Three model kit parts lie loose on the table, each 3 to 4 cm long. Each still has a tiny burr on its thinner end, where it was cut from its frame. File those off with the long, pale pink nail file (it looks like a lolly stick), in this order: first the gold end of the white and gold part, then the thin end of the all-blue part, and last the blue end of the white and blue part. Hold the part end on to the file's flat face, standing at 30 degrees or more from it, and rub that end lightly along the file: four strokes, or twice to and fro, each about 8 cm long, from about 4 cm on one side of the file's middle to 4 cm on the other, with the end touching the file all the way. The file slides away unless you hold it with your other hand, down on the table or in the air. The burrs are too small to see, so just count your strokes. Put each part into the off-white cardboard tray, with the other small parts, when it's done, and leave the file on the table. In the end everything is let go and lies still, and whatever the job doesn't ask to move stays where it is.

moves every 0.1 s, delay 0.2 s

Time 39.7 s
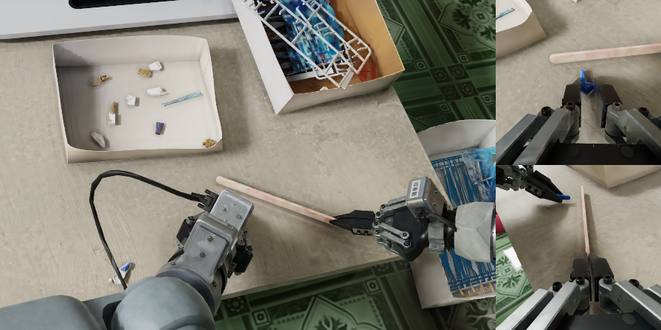C556 R573715366417550524528500596003e677626286 L541716366534556575591499459014e435653272

L504497508
L502497509
L501497510
L502496511
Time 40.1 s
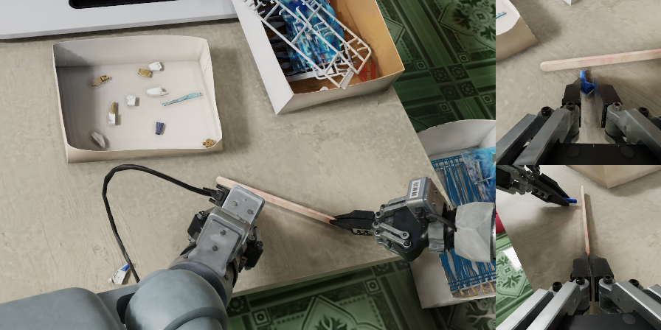C556 R573715366417550524528500596003e677626286 L544717368534556575591500459014e438655274

L503497511
L502496509
L500496507
L499495505
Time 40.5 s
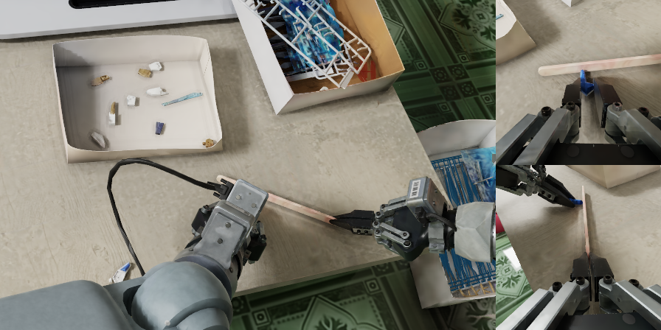C556 R573715366417550525528500596003e677626286 L545717370534556575591500459014e439656276

L499495505
L499495505
L499495505
L499496504
L499497503
L499498502
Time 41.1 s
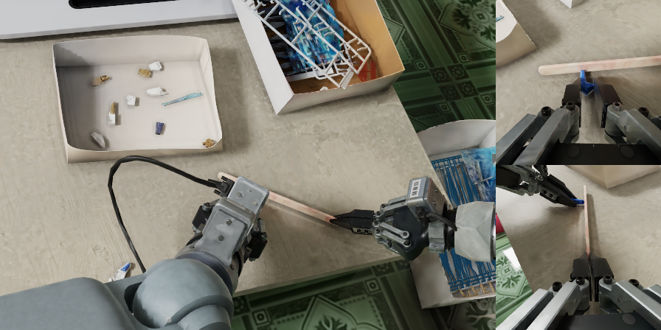C556 R573715366417550525528500596003e677626286 L545717371534556575591500459014e439656276

L499498502
hold
hold
hold
